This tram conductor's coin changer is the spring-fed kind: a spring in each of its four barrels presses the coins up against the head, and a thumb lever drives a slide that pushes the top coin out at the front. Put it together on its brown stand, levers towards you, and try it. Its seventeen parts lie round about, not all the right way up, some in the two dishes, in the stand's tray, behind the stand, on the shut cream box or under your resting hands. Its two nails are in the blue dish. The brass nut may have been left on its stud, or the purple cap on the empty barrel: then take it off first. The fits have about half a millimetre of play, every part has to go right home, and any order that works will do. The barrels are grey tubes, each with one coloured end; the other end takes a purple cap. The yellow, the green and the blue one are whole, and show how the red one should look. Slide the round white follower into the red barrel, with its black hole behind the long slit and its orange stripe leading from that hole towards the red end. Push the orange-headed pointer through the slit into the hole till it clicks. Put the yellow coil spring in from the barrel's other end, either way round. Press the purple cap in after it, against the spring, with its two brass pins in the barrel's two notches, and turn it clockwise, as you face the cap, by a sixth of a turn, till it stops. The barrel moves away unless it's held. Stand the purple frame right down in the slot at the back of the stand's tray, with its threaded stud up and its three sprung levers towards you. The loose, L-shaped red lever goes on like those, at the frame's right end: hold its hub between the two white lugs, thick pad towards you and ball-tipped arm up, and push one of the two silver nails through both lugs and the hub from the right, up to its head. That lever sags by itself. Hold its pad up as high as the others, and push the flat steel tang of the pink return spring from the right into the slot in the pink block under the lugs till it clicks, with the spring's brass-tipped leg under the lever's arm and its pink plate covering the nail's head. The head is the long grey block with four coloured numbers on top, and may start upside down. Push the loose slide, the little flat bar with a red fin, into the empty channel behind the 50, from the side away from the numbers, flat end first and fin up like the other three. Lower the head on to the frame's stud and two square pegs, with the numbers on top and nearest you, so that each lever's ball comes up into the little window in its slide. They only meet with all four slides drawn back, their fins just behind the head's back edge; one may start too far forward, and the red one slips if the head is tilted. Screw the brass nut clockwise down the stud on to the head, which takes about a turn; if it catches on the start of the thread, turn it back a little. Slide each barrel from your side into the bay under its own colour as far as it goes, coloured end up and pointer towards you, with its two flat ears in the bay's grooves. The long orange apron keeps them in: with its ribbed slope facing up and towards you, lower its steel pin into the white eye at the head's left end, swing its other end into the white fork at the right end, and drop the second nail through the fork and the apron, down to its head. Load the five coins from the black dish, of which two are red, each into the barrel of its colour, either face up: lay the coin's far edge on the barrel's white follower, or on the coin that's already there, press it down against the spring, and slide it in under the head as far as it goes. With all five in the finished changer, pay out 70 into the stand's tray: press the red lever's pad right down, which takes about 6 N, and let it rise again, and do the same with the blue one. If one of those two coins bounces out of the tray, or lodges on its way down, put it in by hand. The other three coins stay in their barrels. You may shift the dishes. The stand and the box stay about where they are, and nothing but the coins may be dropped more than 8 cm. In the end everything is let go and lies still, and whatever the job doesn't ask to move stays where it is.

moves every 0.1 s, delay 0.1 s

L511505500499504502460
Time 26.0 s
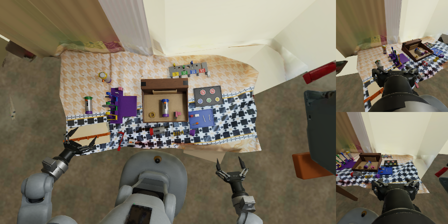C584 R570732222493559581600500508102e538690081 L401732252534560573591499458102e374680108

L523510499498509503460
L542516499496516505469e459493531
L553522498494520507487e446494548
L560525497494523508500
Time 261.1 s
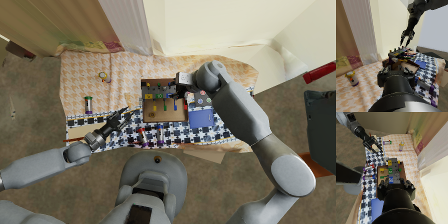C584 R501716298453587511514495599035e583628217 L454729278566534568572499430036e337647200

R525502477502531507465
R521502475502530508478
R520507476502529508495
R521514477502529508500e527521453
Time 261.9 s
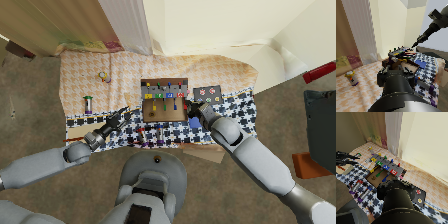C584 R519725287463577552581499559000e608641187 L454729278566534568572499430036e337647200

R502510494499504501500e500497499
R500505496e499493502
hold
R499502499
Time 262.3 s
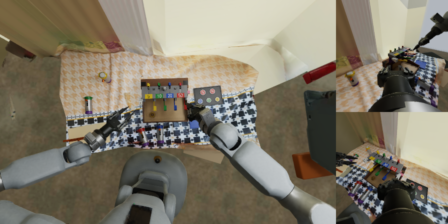C584 R520727285464576553583500556000e608642185 L454729278566534568572499430036e337647200

R499502499
R499502499
R499502498
R500502499
R500502499
R500502499
R500502499
R500502499
R500502499
hold
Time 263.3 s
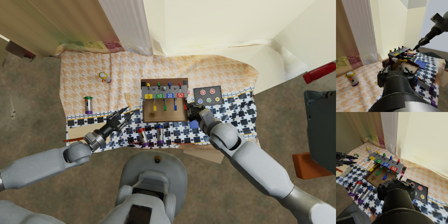C584 R520728285464577553583501556000e608642186 L454729278566534568572499430036e337647200

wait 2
R500505497
R500510494
R500514491
R501513492
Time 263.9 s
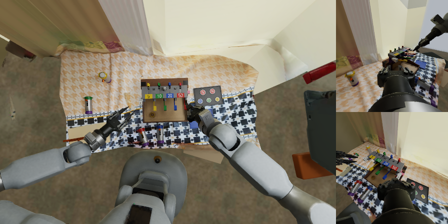C584 R520731284464577553583500556000e608642186 L454729278566534568572499430036e337647200

R501509494e499492502
R500507496e499490504
R500506497
R500506498
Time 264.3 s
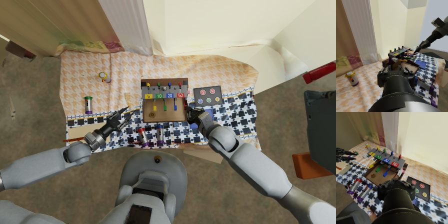C584 R520734282464577553583501556000e608641186 L454729278566534568572499430036e337647200

R500506498
R500505497
R501507497e499494503
R500508497e498494504
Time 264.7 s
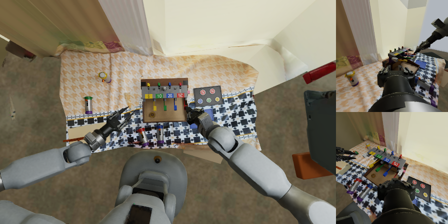C584 R519735282463576554583501556000e608640186 L454729278566534568572499430036e337647200

R501507496
R501504497
R501503498
R501503498
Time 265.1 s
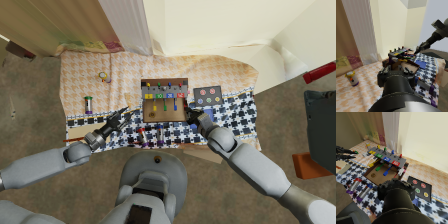C584 R520736282464576553583500556000e608639187 L454729278566534568572499430036e337647201

R501503498
R501503498
R501503498
R501502498
R501502498
R501501499
R500501499
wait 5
R501495500 L505507499495494502507
R501489502 L510514498491489503507
R500483505 L523517491486485503505
R499481506 L523523491482481505500
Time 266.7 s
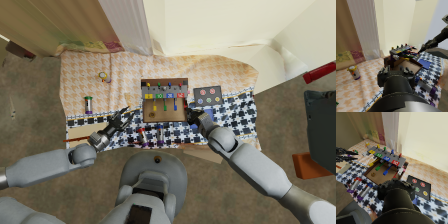C584 R520734282464577552583501556000e608638186 L455736279551546573583495445043e342652209

R500477505503498502500 L529522488482481505500
R502472504505497503500 L527523490483480505500
R511478503510496508500 L527523491482481505500e554543543
R517486501515493512500e512506461 L524524494482480505500e557541536
